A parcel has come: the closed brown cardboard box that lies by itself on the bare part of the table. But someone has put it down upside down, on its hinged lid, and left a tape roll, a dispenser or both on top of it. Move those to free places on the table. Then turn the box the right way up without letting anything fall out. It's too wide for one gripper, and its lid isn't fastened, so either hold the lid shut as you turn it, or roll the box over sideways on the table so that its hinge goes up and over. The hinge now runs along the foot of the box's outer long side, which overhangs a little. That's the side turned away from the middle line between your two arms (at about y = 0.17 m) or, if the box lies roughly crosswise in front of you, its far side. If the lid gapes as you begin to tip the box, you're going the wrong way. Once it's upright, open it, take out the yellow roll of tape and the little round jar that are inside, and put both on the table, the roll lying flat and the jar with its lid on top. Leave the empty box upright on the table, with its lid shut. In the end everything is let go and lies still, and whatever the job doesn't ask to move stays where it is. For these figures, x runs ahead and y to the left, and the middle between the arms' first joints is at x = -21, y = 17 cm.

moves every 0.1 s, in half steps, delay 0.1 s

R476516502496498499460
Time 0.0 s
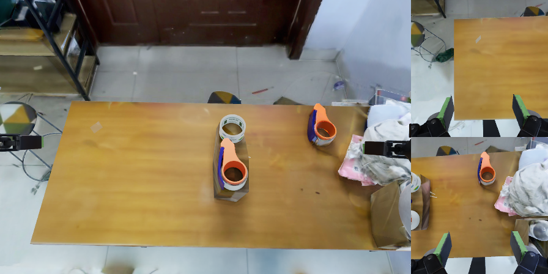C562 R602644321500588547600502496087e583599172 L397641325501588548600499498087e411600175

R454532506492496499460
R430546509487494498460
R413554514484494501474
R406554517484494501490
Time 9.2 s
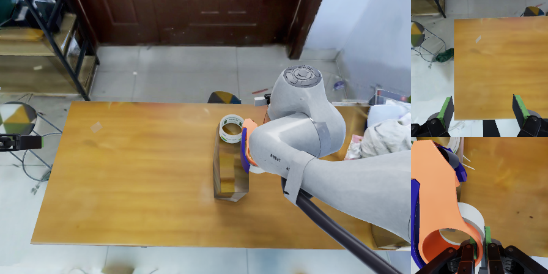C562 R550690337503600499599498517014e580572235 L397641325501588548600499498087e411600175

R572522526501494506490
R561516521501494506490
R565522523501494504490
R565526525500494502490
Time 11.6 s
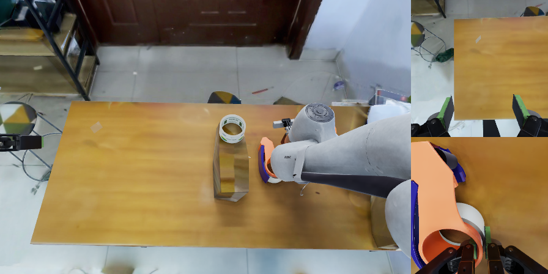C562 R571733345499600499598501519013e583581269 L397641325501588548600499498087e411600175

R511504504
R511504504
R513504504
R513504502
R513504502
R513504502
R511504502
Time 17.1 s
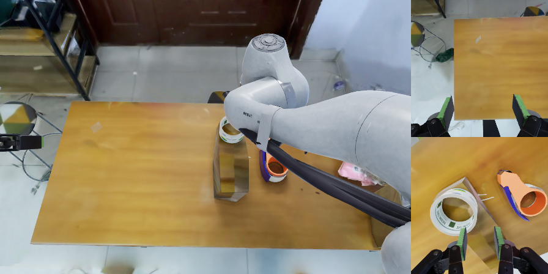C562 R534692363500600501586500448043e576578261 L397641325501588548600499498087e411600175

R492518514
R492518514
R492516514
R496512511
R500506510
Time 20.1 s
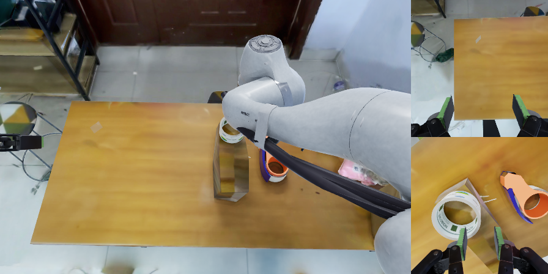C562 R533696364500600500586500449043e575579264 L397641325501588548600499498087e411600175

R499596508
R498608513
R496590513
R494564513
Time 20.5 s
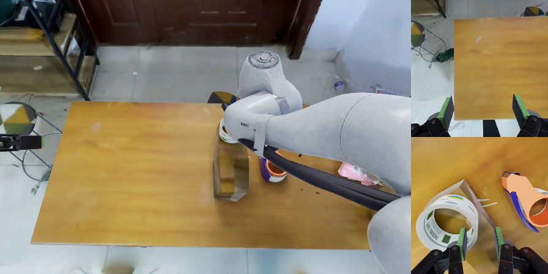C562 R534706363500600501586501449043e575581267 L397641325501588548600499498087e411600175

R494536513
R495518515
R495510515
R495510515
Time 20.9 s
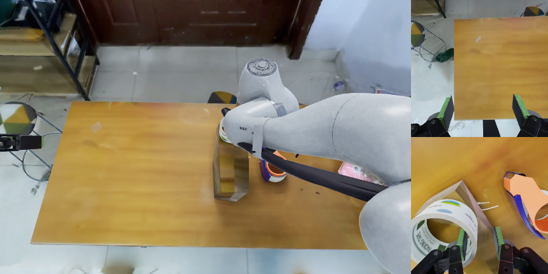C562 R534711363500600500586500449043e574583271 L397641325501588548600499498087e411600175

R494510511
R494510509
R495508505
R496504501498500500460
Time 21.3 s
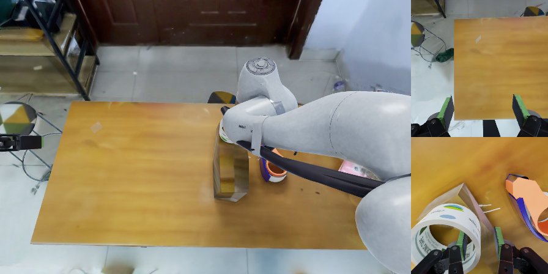C562 R533712365500600500586500448043e574584272 L397641325501588548600499498087e411600175

R500498498498500500460
R501496496500500500460
R503494495500500500474
R503496493500500500490
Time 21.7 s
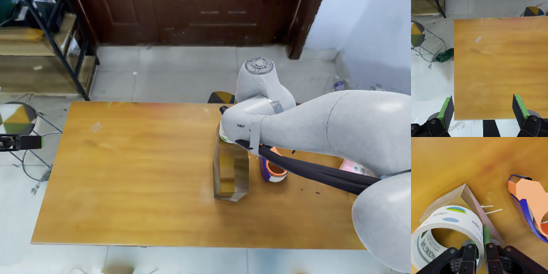C562 R533713365500600500586500448008e573584273 L397641325501588548600499498087e411600175

R503496493500500500493
R503496493500500500493
R503494493500500500493
R503494493
R503494495
R503494495
R503494495
R511464502
R520436509
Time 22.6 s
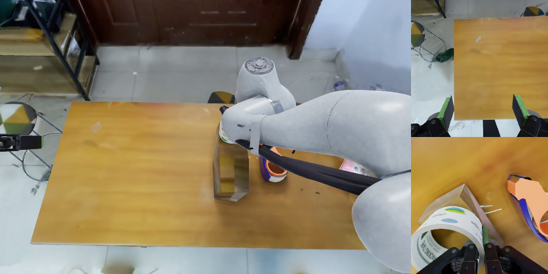C562 R533713365500600500586500448007e574584273 L397641325501588548600499498087e411600175

R541436525
R559448542
R573468554
R578492561497496505493
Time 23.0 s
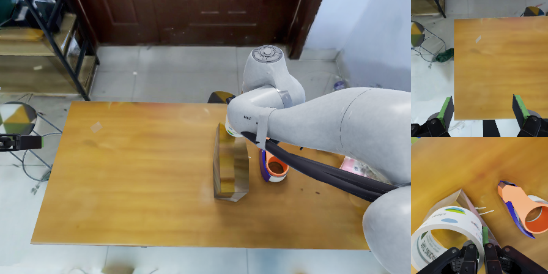C562 R539704368502600501585499447007e575582269 L397641325501588548600499498087e411600175

R577506565497496505493
R571514568497496507493
R543520557497496507493
R541526560497496507493
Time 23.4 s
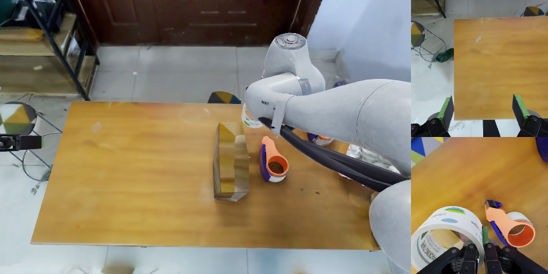C562 R553701375503600501585498447007e578582271 L397641325501588548600499498087e411600175

R544528565497496507493
R558528571497494507493
R544526561497494507493
R544542561495496507493
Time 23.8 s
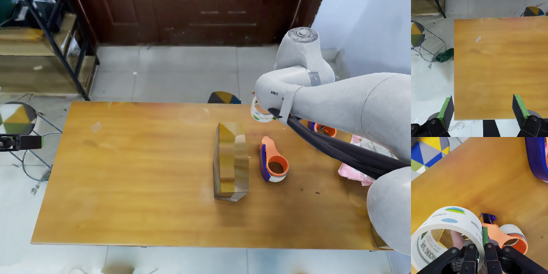C562 R561702381503600501585498447007e580584275 L397641325501588548600499498087e411600175

R541558560497496507493
R537562558497496507493
R527582550497496509493
R516598546499496508493
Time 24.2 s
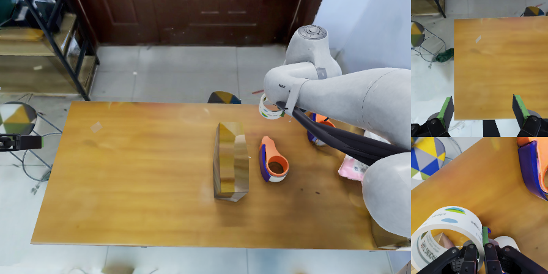C562 R569707385503600500585497447007e581588280 L397641325501588548600499498087e411600175

R505594538501496508493
R498600533501496508493
R495594529501496508493
R495584527501494506493
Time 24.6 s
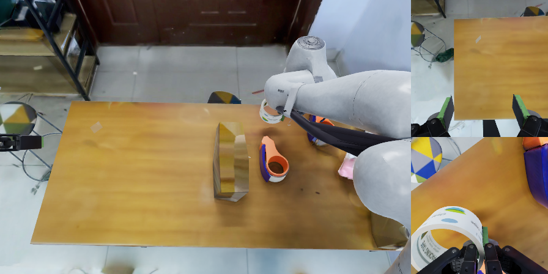C562 R571718387503600499585497447007e582592286 L397641325501588548600499498087e411600175

R495578527501494506493
R497568527501496506493
R497562527503496506493
R498554525503496506493
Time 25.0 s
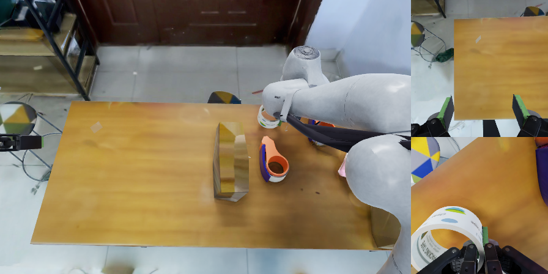C562 R571727387502600499585498447007e582596290 L397641325501588548600499498087e411600175

R498548525503496506493
R498544523501496506493
R496542523501496504493
R496538523503496504493
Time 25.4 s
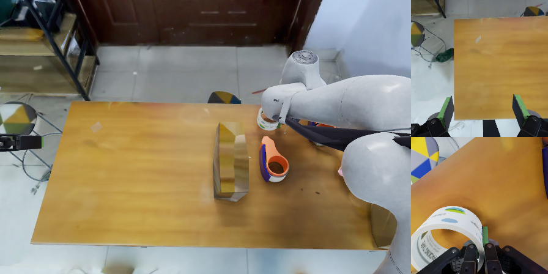C562 R571731388502600499585498447007e582598292 L397641325501588548600499498087e411600175

R496540523503496506493
R496540523503496504493
R498538521503496504493
R498534521503496504493
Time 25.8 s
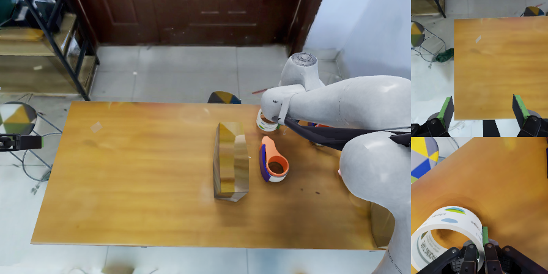C562 R571733388502600499585498447007e582599293 L397641325501588548600499498087e411600175

R498530523503496504493
R496526521503496504493
R496524521503496504493
R497524519
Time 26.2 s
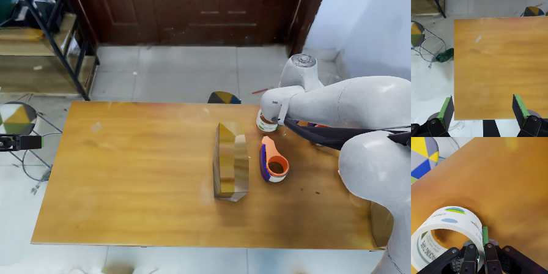C562 R571734389501600499585498447007e582600294 L397641325501588548600499498087e411600175

R496518513
R497510509
R499502504
hold
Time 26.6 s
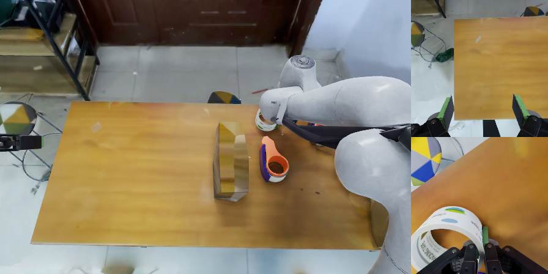C562 R570737391501600500586500448007e582602296 L397641325501588548600499498087e411600175

R499498494
R499498494
R499498494
R501498494
R501498494
R501498494
R501498494
R501498494
R501498494
R501498494
R501498494
R501498494
R501498494
R501498494
R501498494
R501498494
R499498496498500500537
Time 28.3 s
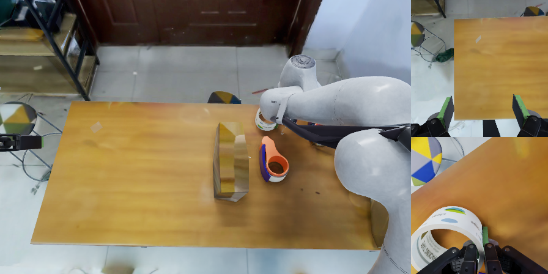C562 R570737391500600500586500448007e582603296 L397641325501588548600499498087e411600175

R499498496498500500537
R498498498500500500536
R496496503500500502524
R497494507502500502511
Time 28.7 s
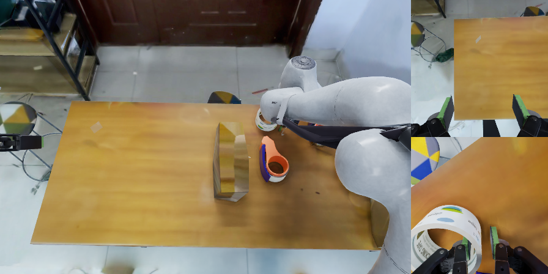C562 R571738390500600499585499448037e582602296 L397641325501588548600499498087e411600175

R497492507
R499494506
R499496506
R499500504
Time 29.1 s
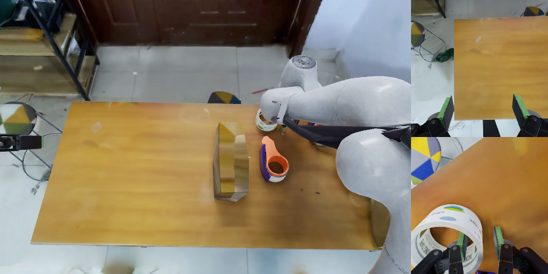C562 R570737390500600500585500448043e582602295 L397641325501588548600499498087e411600175

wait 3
R500472502 L521512504498500502500
R500442502 L544522508494500503500
R500436500 L548526507494500503500
R503420491498498498540 L565536512492498503500
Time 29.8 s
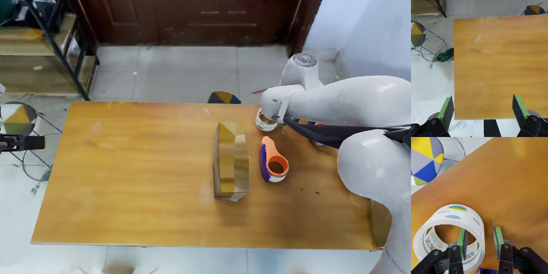C562 R570734391499600501585501448043e582601294 L399642326500588547600501498087e411599176

R507414480498498498540 L578542516492498501500
R509410474496498499540 L591550520492500501500
R509428472496500499530 L578542516494500499500
R513432461500496498517 L578544516492500499500
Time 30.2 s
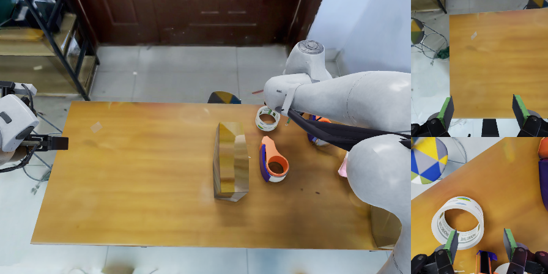C562 R571721391500600501586501449076e582595289 L408647327496590544600505498087e412597178

R519436450506492497505 L580544516492498499500
R523434437508490497500 L588548516492498499500
R521444445508492497500 L576540515492498499500
R523440439509490496500 L578542516492498499500
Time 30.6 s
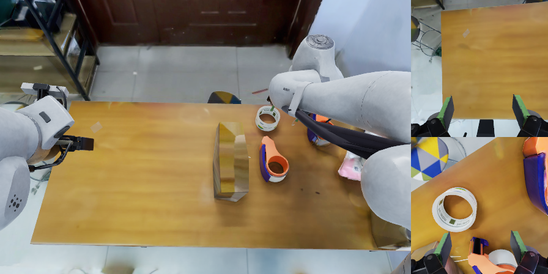C562 R573712386500600504588502452087e583588281 L419653329494591541600508498087e413593182

R527440436511490496500 L582542517490498500500
R530438431513488496500 L591542520490498500500
R528448440509490496500 L579532518492500499500
R527444438509490496500 L581534520489500498500
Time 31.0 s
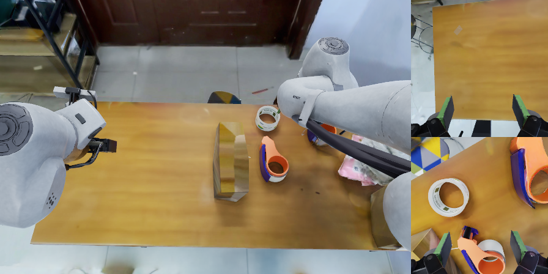C562 R576704379501600509590503457087e584581270 L429659331491592538599511498087e414588188

R527442438511490496500 L585536519489498498500
R529436436513488496500 L593542520488498500500
R524446445511492496500 L580536516490498500500
R526442440511492496500 L582538517490498500500
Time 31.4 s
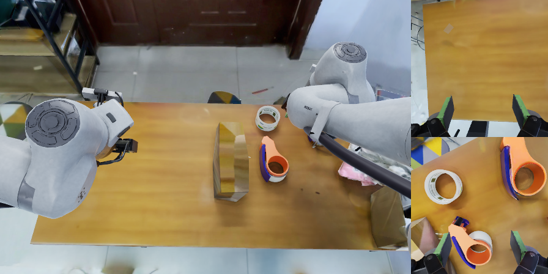C562 R580696371501599513592504462087e584576257 L440664332488593535599513497087e416583196

R526440440511490496500 L583538519490496500500
R529434436513488496500 L587542521488496500500
R525444447511490496500 L571534520490496502500
R526440444512492498500 L567536524490496502500
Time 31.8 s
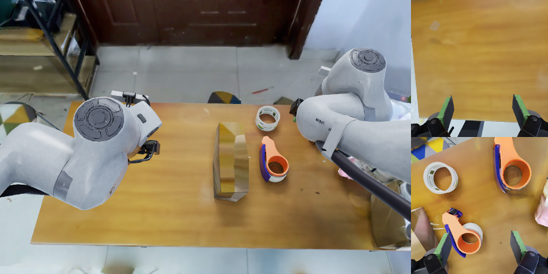C562 R583688363502598518594504467087e584573244 L452670333488594530599514497087e419579205

R528438442514490497500 L566536529491496504500
R531432437514490497500 L573540531491496506500
R525442447512492498500 L560534528493498505500
R524438445512492498500 L566536529491498506500
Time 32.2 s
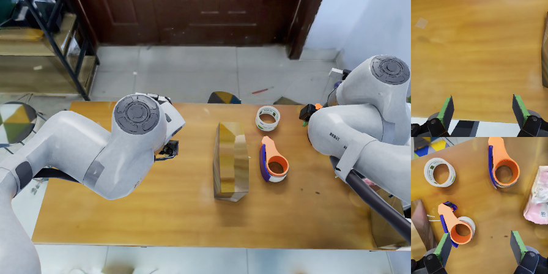C562 R587681355503597524596504473087e584572231 L463675335486595526599516496087e422576216

R526436440512490498500 L568538528491498506500
R529430434512488498500 L576540529489496506500
R524440443510492500500 L564534525491496506500
R523438439510492500500 L565536525489496506500
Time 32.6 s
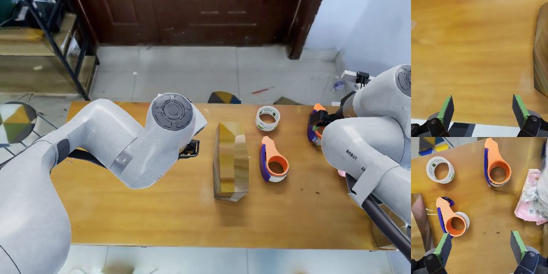C562 R590673348503596529597504478087e585574217 L473681337483596524598518495087e424574228

R523436437512490500500 L568538526487496506500
R526430432512488498500 L576542525487496506500
R522440443510490498500 L565534523489496504500
R522438441510492498500 L569538524489496504500
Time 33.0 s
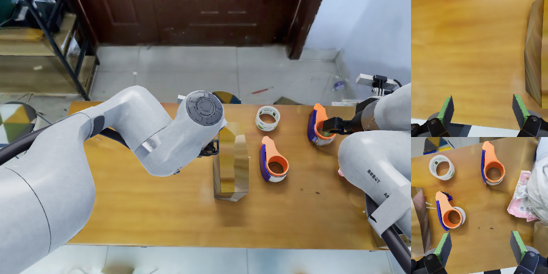C562 R594665341502594534599504483087e585578202 L484686339480596520598521495087e425574244

R525436438512490498500 L570540526487496506500
R529432436512490498500 L580544524487496506500
R526442444512492498500 L570538518489496504500
R527446448509492496500 L576542517489496504500
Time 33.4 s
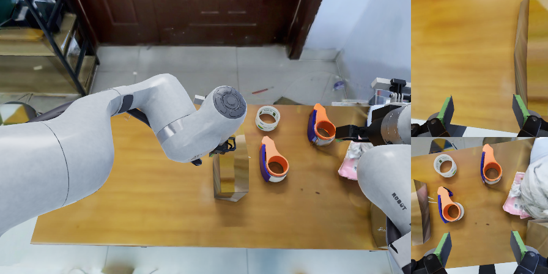C562 R596657333500592539599504489087e585584190 L493691342478596516597523494087e425578261

R526450451509492496500 L577542519489496508500
R528450450509492494500 L583544521490496510500
R527458460507496495500 L571536520491498508500
R526462465507498495500 L573542521491498508500
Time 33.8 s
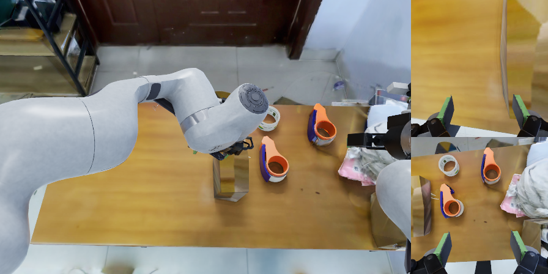C562 R598651327498590543600505494087e585591180 L504697343476596511597525494087e428585276

R524466467505498495500 L574542525491496508500
R525470469505498495500 L574540527494496509500
R524474475503498495500 L561532523496496509500
R523478480 L555530521496498509500
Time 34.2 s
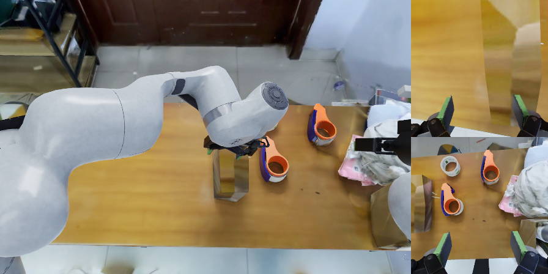C562 R599647324498589545600505496087e585596175 L514702344474596506596527493087e435594285

R521482482 L546524518497498507500
R521482484 L540520519497498507500
R520484486501500496500 L536516518499498506500
R520484486 L527512515499498506500
